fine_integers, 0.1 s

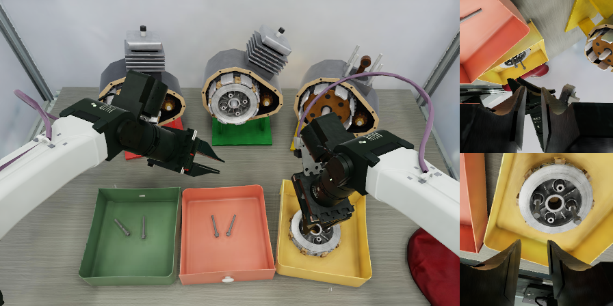R 285 -168 109, 21 10 -97, 26 -96 -4, 30. L 371 40 187, 29 -55 -78, 81 -29 50, 18. Camera 4 0 709, 60 1 -80, 2 -100 0
28545,-16770,10943,-30271,-4002,-3414,2965,37073,4023,18672,20999,12993,-672,1770

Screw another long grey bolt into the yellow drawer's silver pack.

26886,-16831,10669,-29325,-7852,-2810,2992,37057,4017,18654,21003,12991,-684,1814
